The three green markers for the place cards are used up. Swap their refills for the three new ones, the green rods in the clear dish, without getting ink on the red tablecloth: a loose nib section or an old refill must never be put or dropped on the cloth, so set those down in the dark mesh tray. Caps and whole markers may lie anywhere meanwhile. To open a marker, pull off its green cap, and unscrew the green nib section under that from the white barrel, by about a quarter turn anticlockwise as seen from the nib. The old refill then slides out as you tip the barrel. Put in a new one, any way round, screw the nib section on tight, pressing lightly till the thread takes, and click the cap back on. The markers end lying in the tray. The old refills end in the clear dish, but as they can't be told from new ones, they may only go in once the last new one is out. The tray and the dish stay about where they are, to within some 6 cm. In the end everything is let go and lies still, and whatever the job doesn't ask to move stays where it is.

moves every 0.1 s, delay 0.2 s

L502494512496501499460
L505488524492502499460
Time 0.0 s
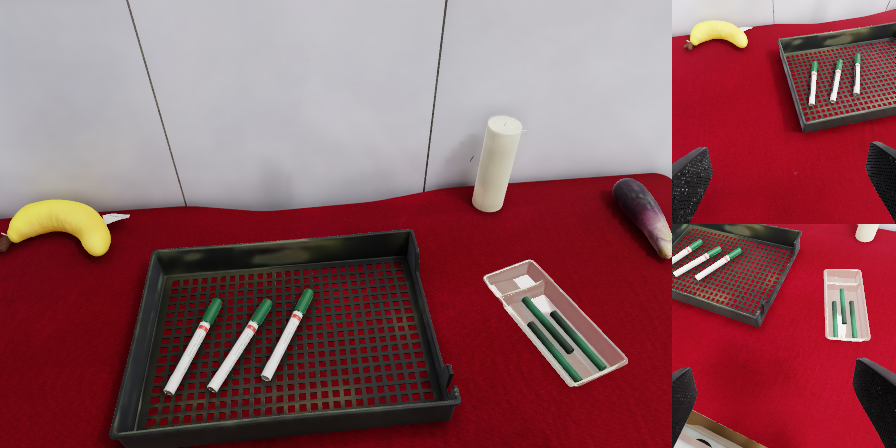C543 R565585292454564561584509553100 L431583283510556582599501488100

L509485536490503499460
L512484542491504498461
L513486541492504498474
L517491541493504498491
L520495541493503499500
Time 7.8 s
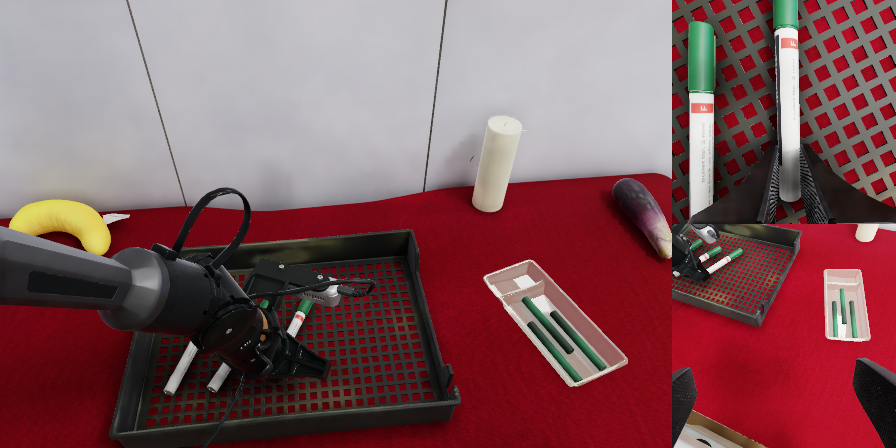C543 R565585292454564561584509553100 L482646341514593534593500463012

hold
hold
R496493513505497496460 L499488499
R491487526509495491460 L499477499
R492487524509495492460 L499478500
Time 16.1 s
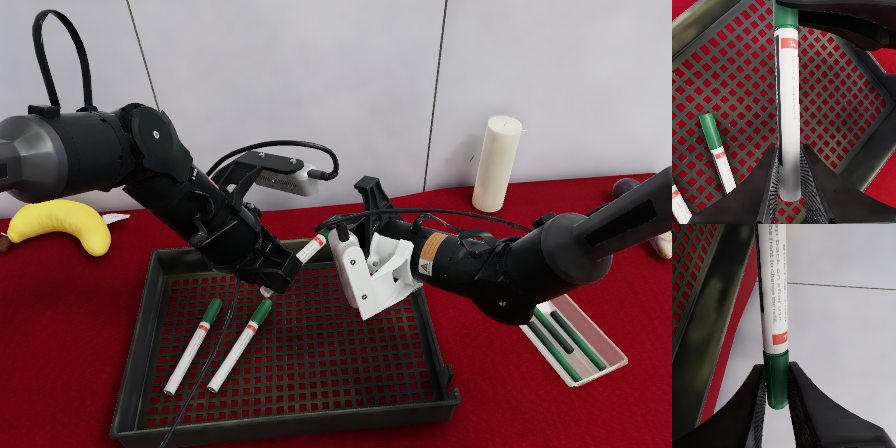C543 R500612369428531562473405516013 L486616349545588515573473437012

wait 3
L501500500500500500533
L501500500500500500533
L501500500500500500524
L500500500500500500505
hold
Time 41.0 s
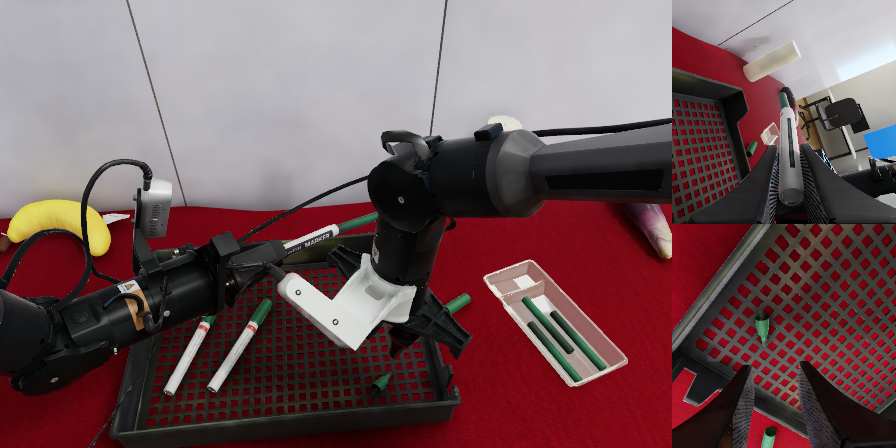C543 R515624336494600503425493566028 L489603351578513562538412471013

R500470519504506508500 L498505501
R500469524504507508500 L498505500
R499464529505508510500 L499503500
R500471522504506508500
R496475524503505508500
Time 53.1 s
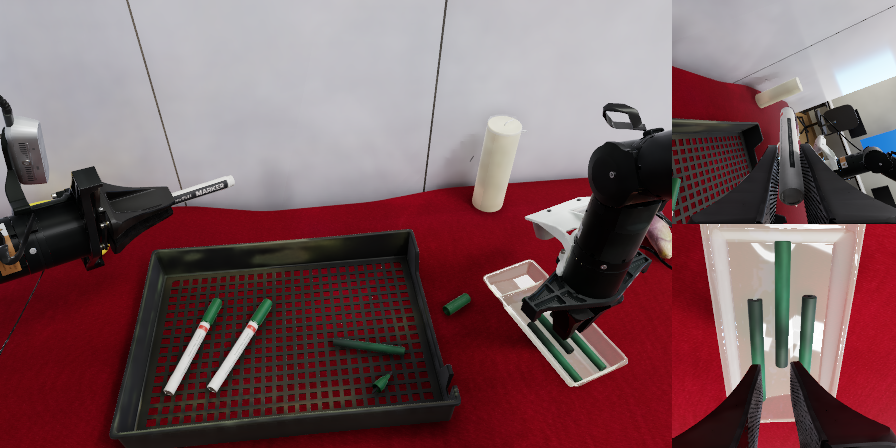C543 R570635345498600496590503543017 L459592360577513562537411473013

R501506505500502500500
R501506505500503500500
R501506505
R501506505
R501507503
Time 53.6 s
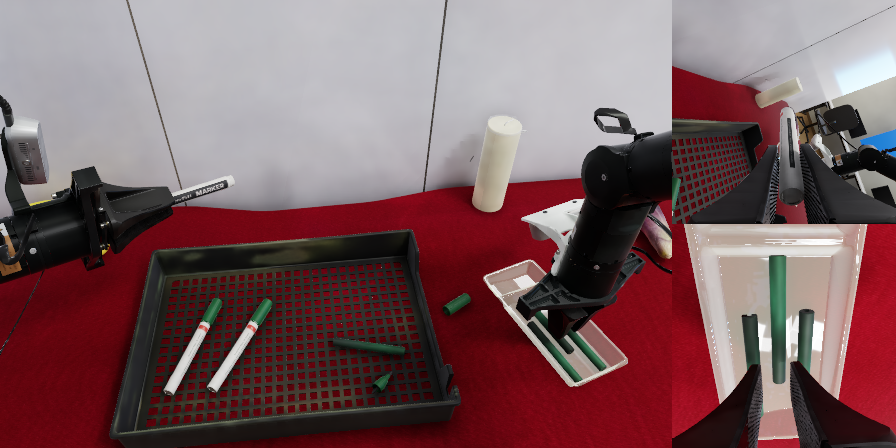C543 R570638347498600495591503541017 L459592360577513562537411473013

R501508502
R501507501
R501508500
R501508499
R501507499
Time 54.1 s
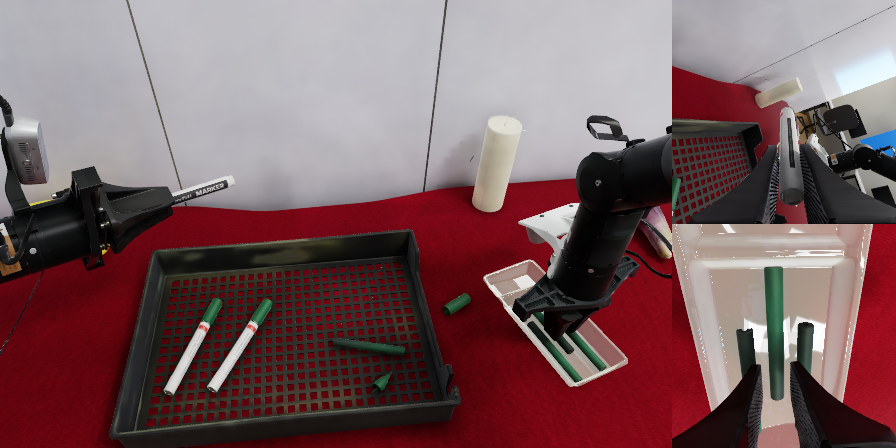C543 R570641349498600496591503541017 L459592360577513562537411473013

R501507498
R501507497
R502508496
R502508496
R502506496499501499483
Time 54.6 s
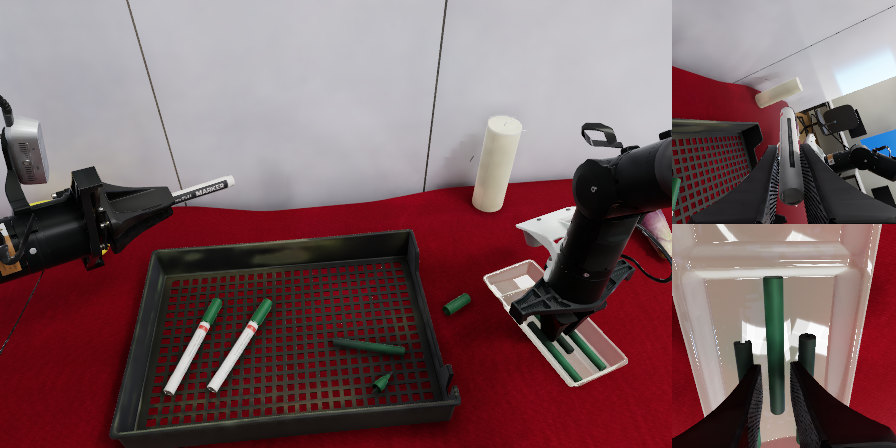C543 R570643349498600496591503541017 L459592360577513562537411473013

R502504495499501499483
R502503495499501499493
R502503495499501499493
R502503495499501499493
R500500500500500500493
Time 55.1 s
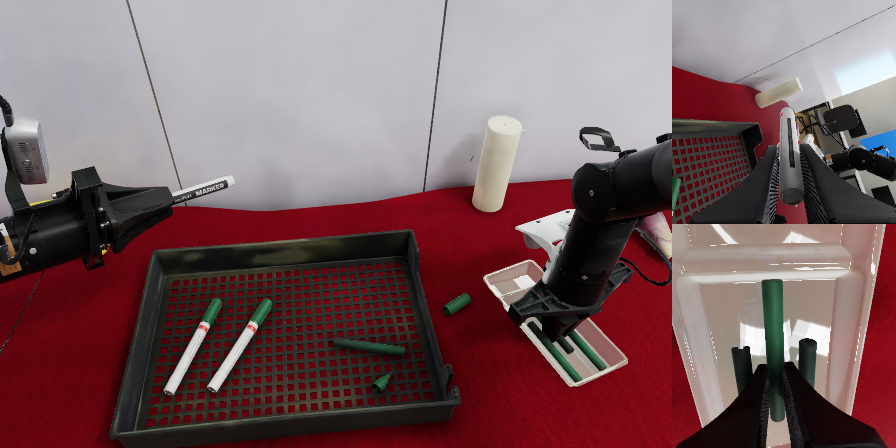C543 R570644350498600497592503540008 L459592360577513562537411473013

hold
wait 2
R500486500 L512505497
R499473500 L523510493
R491467503502493501493 L533514490
R482466508504486503493 L536516489
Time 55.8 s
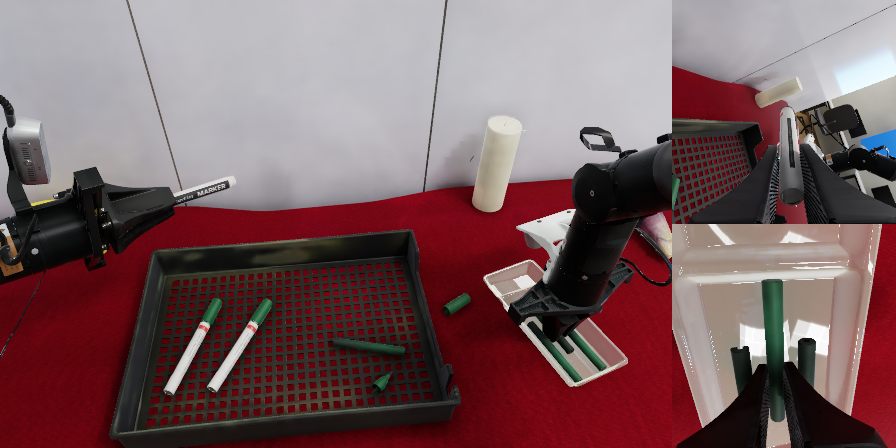C543 R570643349498600497592503539008 L461593360577513562537411473013

R474472511506479504493 L536517489
R470476511506477505493 L535518489
R468479511507476505493 L535519489
R468479511507476505493 L535519489
R467478512508476505493 L533519490
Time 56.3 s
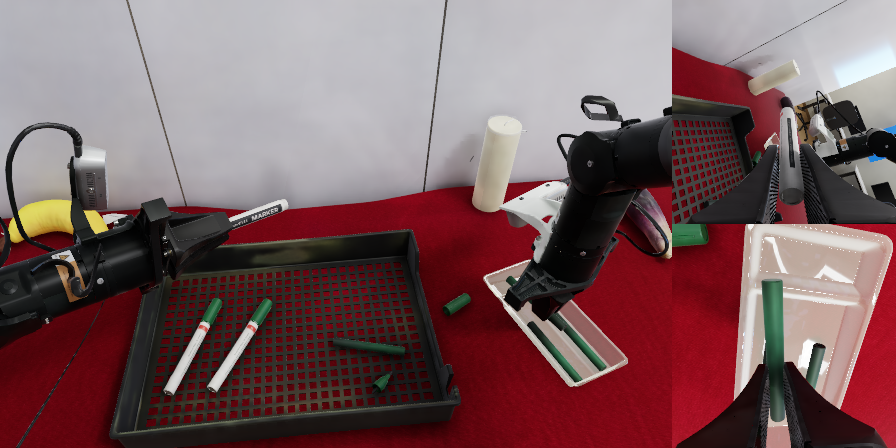C543 R564634352495600501581504558008 L476598355578513561537411472013

R467478512508476505493 L532518490
R467478512508477505493 L520513493517502514490
R467478511508477505493 L509508496535505527490
R467477511509477504493 L502504498548508537490
R466477511509476504493 L501502498553509541490
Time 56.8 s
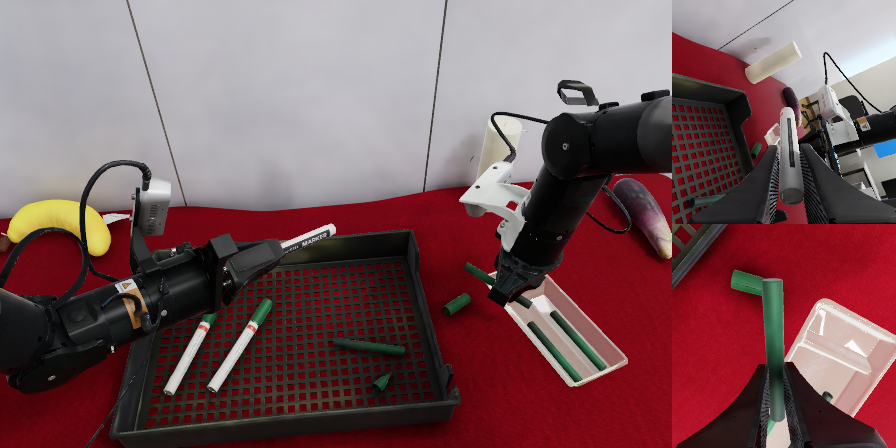C543 R553629356488599506558502582008 L488604352578514562544418463013

R466478511510476504493 L502502498554510541490
R466478511510477505493 L502502498554510541490
R466479511510477504493 L501502498553510541490
R465478512510477504493 L501500498553510541490
R465479512511477504493 L501500498554510541490
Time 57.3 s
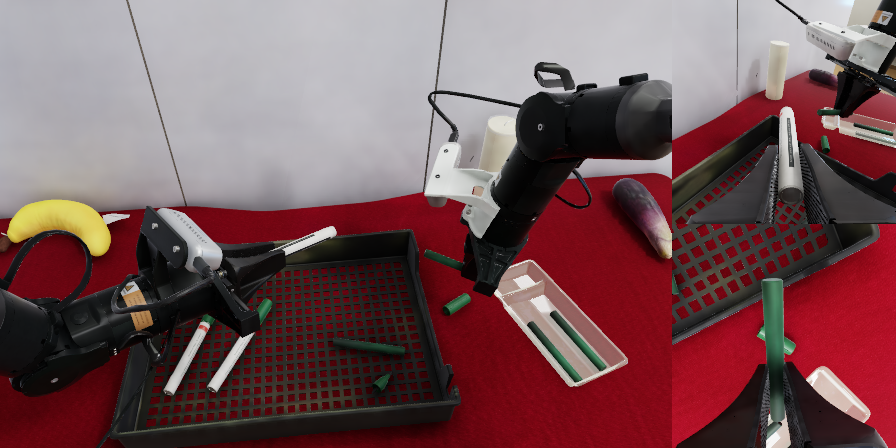C543 R540623360480597512526494596008 L488605352579514559559506420013

R465481511511477504493 L501500499554510542490
R467482509509480504493 L501500499549509538490
R469484508508484503493 L501500499542508532490
R473485506507487503493 L501500499533506526490
R479488503505490502493 L501500499524505518490
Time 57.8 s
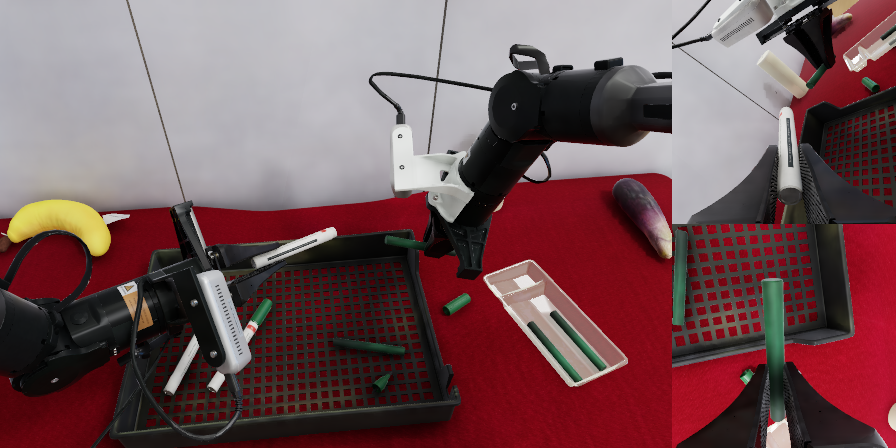C543 R528618365472595516497482598008 L488604352580516558522582447013

R482489501503494502493 L501500499521504516490
R484490500502497502493 L501499499519503514490
R484491499 L501500499518503513490
R485491498 L501499499517503512490
R486491498 L501499499516503512490
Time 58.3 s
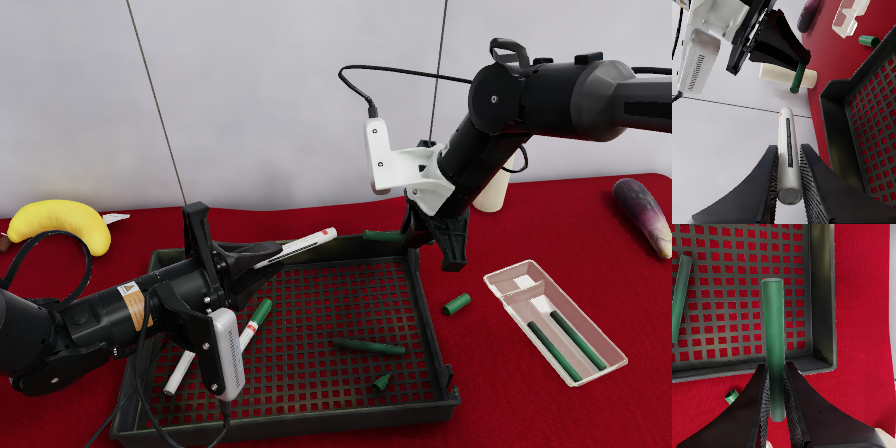C543 R523616366470594518489478597008 L488605352580518558499596473013

R487492498 L501499499515503512490
R490493498 L501499499512502509490
R493494499 L501499499525505519490
R496494499 L501499499539507530490
R496494500 L501499499532506524490
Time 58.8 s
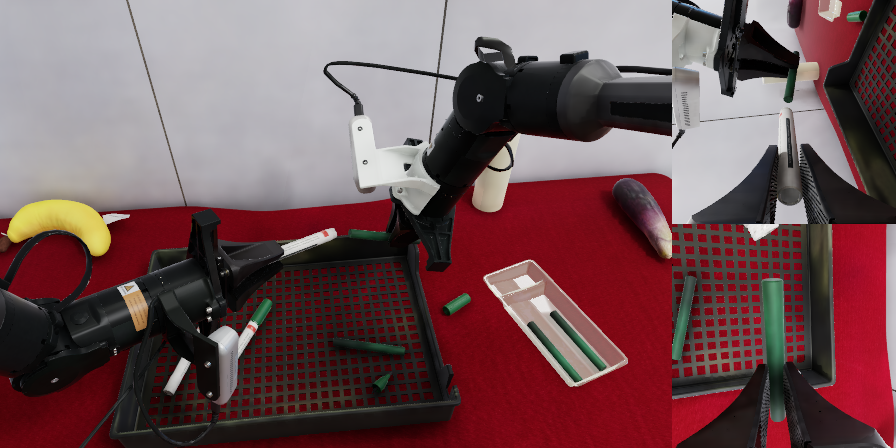C543 R519615365469593518490478597008 L488605351579519558479598498013

R496494500 L501499499518503513490
R496494500 L501499499505501503490
R497495500
R499497500
hold
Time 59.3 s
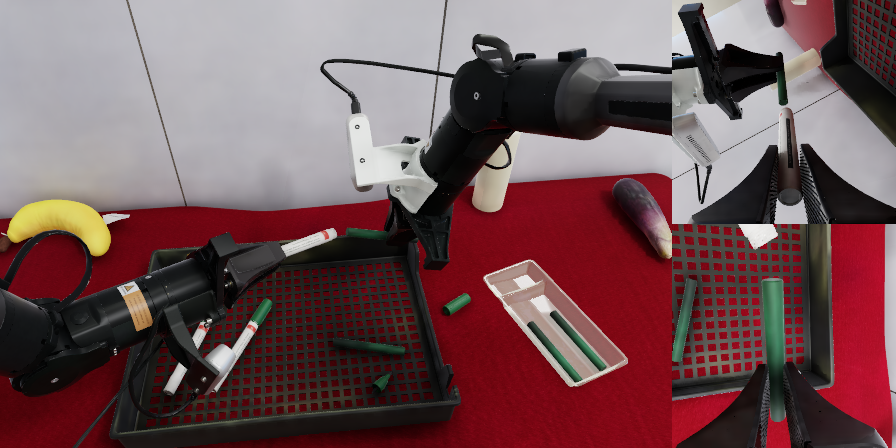C543 R518614365469593518489478597008 L488605351579519559459588526013

hold
hold
hold
hold
hold
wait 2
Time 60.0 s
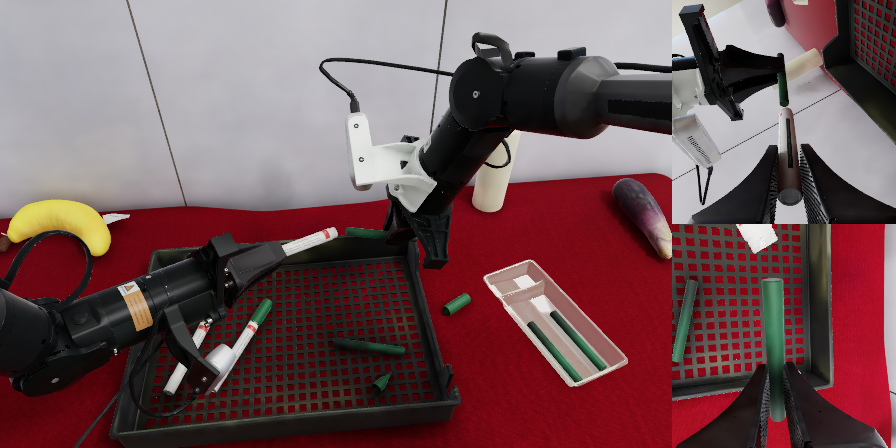C543 R518614365469593518489478597008 L488604351579519558460588526013

hold
R494498500500500501493
R489498500500500502493
R490498500
R493501499
R495503498
R495504496
R493504495
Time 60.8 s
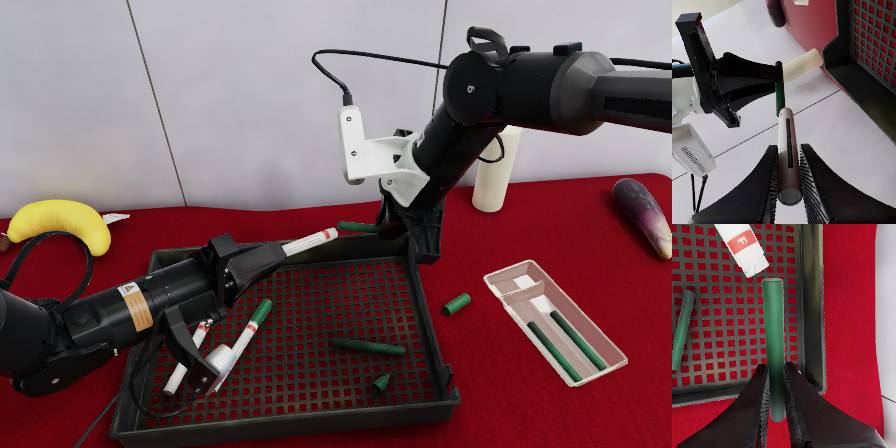C543 R516611365467593519489476596008 L488604351579519558460588526013

R492504494
R493504494
R494503494
R497504494
R498506492
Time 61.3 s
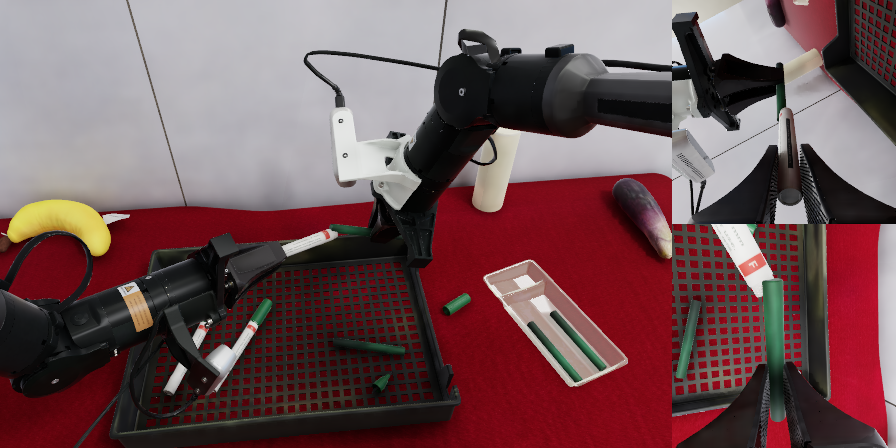C543 R514611364467593519490477597008 L488604351579519558460588526013

R498505492
R497503494
R495500496
R495500496
R496500497
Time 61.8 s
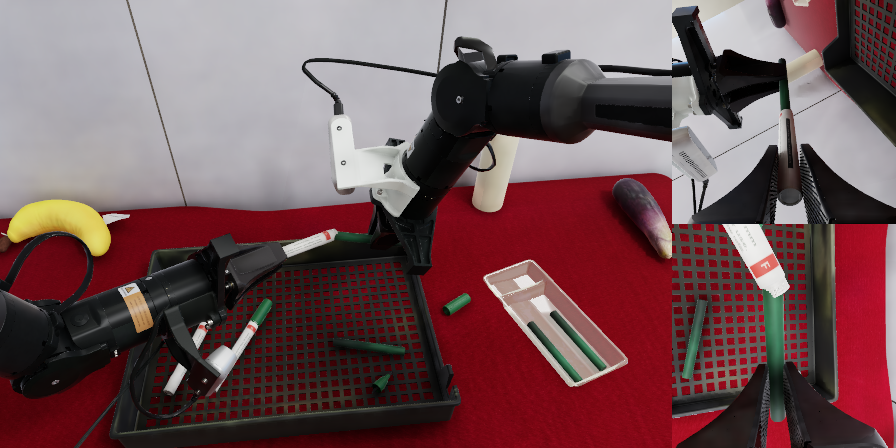C543 R513613362468593518489478597008 L489605351579519558460588526013

R496500497
R496500497
R496500497
R497500497
R497500497
R497500497
R497500497
R497500497
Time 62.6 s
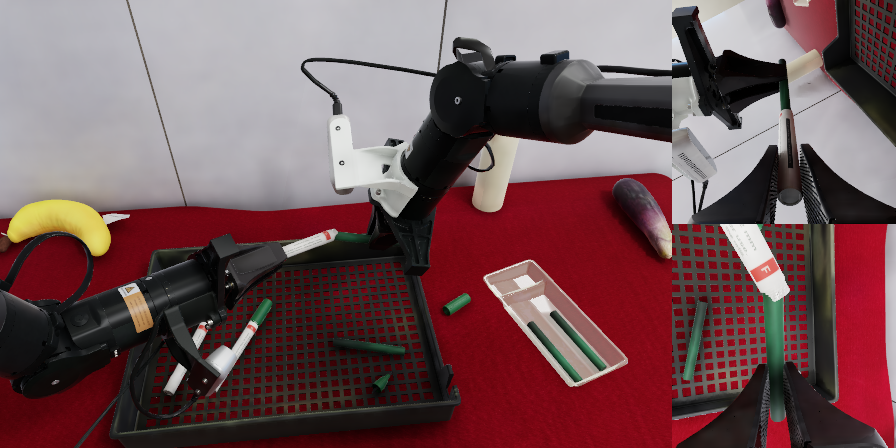C543 R513613362468593518490478597008 L488604351579519558460588526013

R497500497
R498500498
R498500498
R498500498
R498500498
R498500498
R499500498
R499500498
R499500498
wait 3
R499499501502493498493
R499498505505487497493
R498497508507481496493
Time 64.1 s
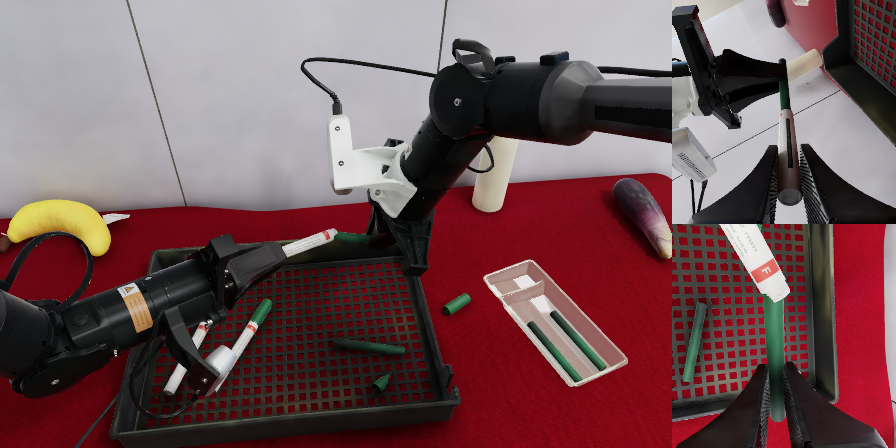C543 R513613362468593519490477597008 L488604351579519558460588526013

R497497510507479495493
R495497510507479494493
R495498510507479494493
R493497508506481495493
R491497507506483495493
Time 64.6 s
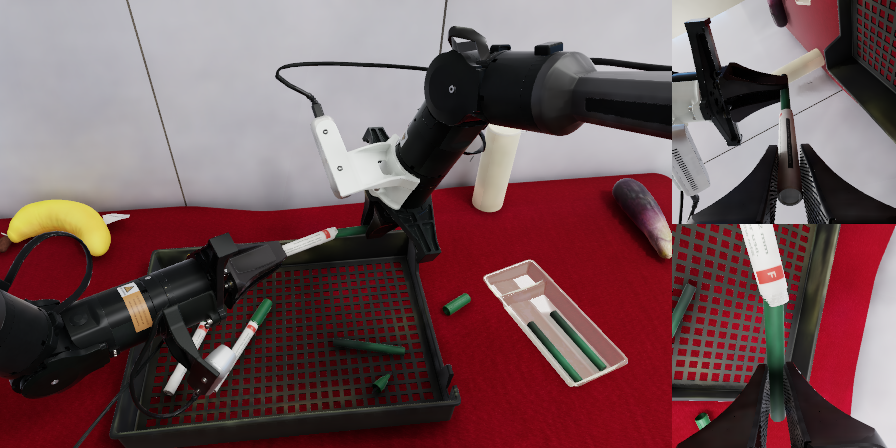C543 R511610366468593520461468586008 L488604351579518558460588527013

R493499504503491497493
R498501505501498498493 L499502500
R502503505 L498502500
R503502506 L499502500
R502502505
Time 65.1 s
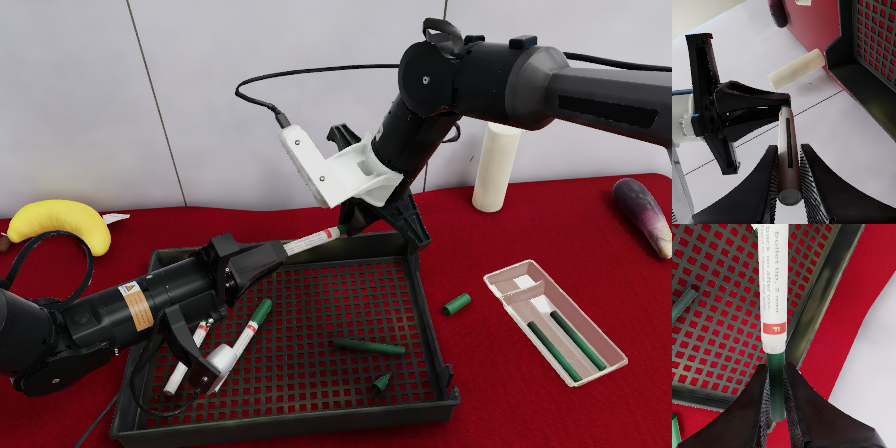C543 R505609365467593518446466577008 L489604351579518558460588527013

R501502505
R500501505
R500501504
R503502506
R505502507
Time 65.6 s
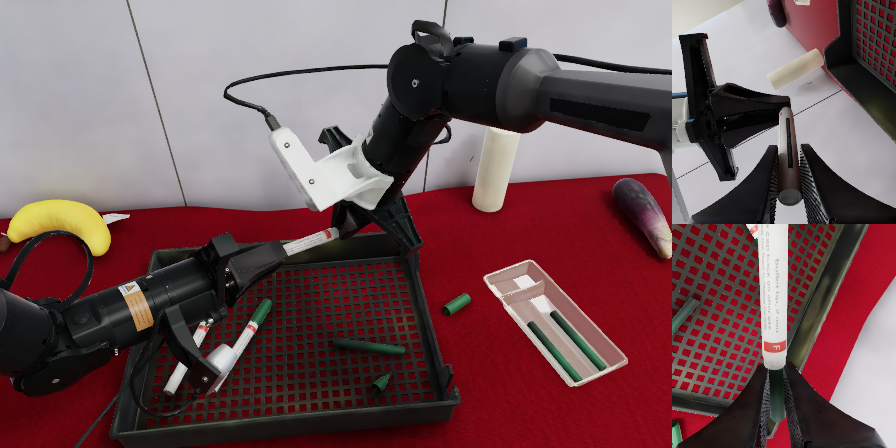C543 R503608363468593518446466577008 L489604351579518558460588527013

R507502508
R507502509
R507502509
R507502509
R507502508
R506502507
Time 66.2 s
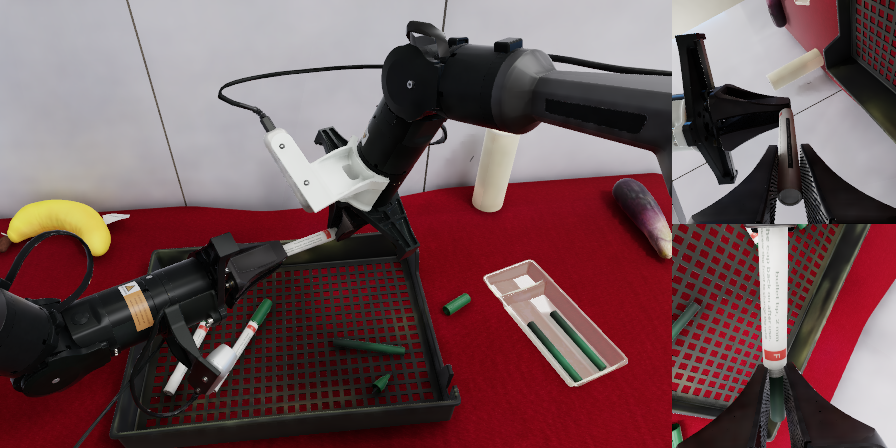C543 R502608362468593518446467577008 L489604351579518558460588527013

R506502507
R506502507
R504502505
R503501504
R501500502
hold
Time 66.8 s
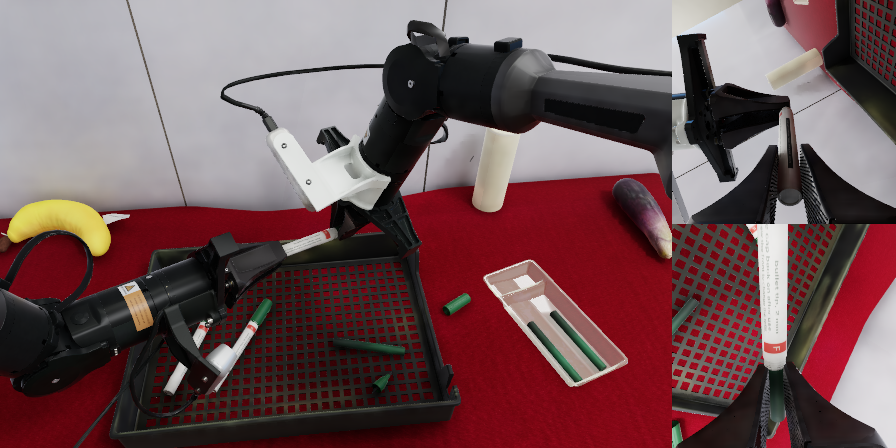C543 R503609363469593518446467577008 L488604351579519559460588526013

hold
hold
R499500500500500501517
R499500500500500501517
R499500500500500501511
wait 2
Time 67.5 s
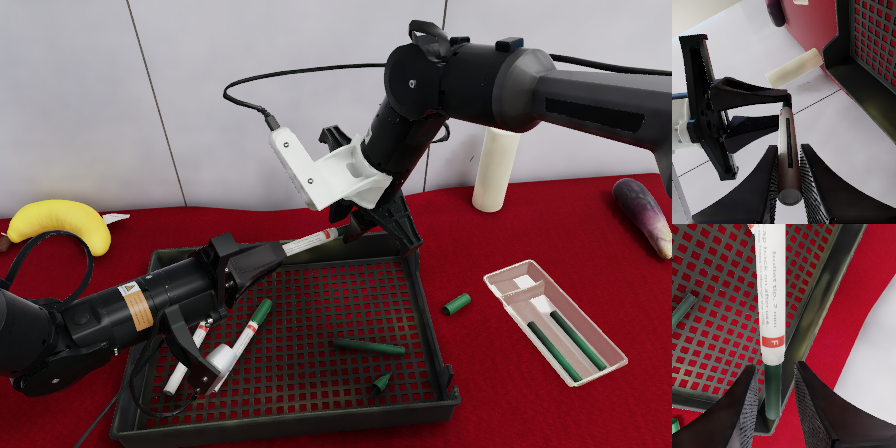C543 R503609364469593519446467577023 L488604351579519559460588526013

hold
R508491498
R516481496
R522488485499499498500
R524499473499498497500
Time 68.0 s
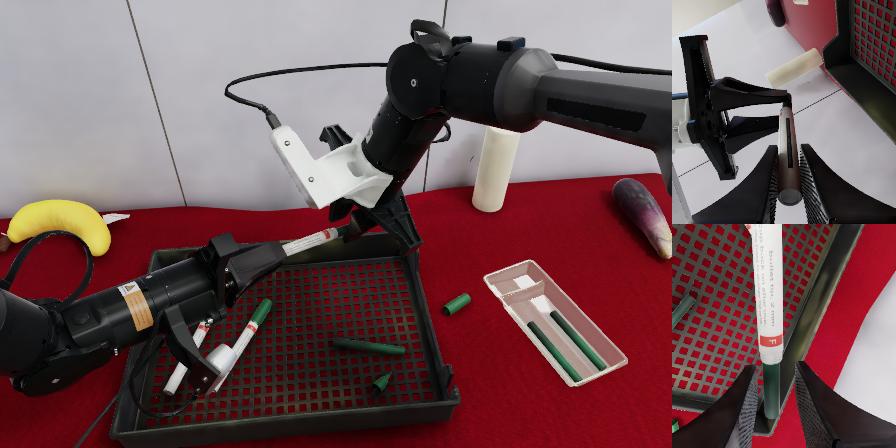C543 R505607364468593519447466578023 L488604351579519559460588526013

R521508469499498497500
R513519472498496494500
R507525475497494492500
R503529475496492489500
R504533475495491487500
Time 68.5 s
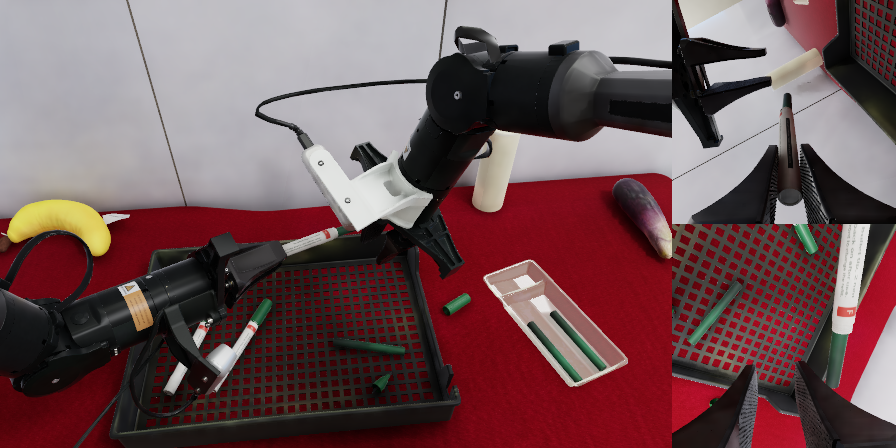C543 R513611354473595514444472578023 L488604351579519559460588526013

R505537474494490486500
R506537474494490486500
R507535474494491486500
R507532476495491487500
R507527478495492489500
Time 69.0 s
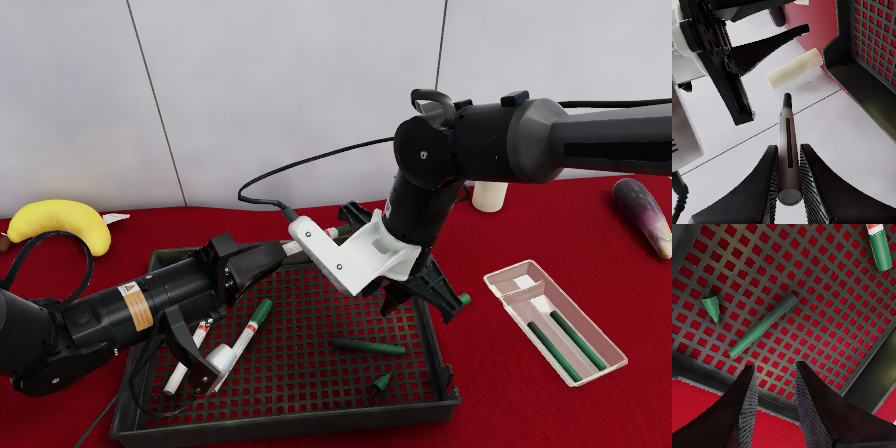C543 R513622346484599506433485573023 L488604351579519559460588526013

R506523481496493490500
R505516486497495492500
R505513488497496493500
R506512489497496493500
R506512489498496494500
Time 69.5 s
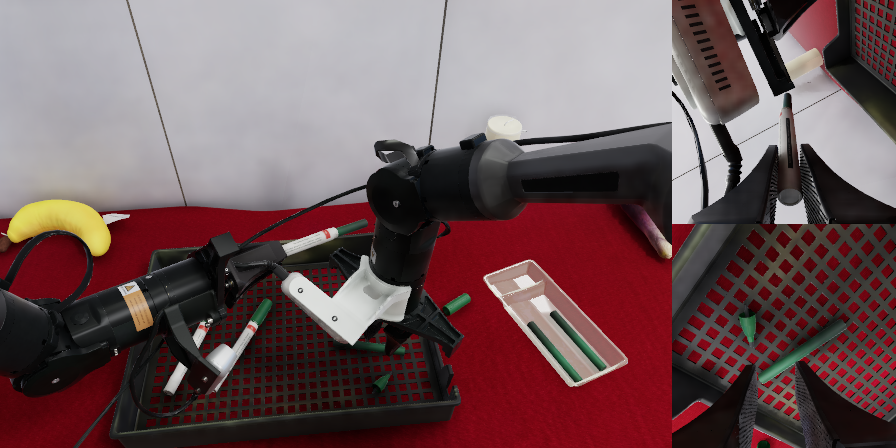C543 R514631340495600501426495567023 L488604351579519559460588526013

R505511489498496494500
R505510490498496494500
R504510491498497494500
R505509491498497494500
R504506492499497495500
